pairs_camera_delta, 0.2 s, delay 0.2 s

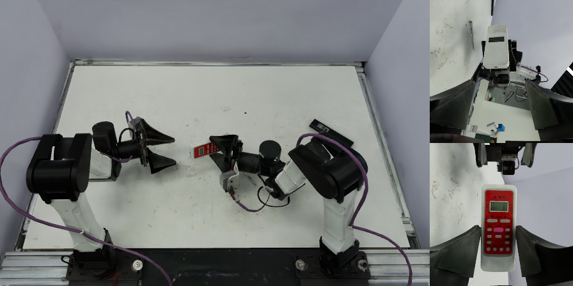R -5 16 972, -97 -17 19, 0 -76 -65, 54. L -131 22 947, 94 -19 27, 4 -75 -66, 86. Camera 939, 0 -51 -86

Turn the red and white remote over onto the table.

R: position x=-7 y=-8 z=-10 rotation rx=+2.0 ry=-1.9 rz=-0.3 grip=-41 | L: position x=+2 y=+3 z=-8 rotation rx=+0.6 ry=+2.0 rz=+1.5 grip=-1
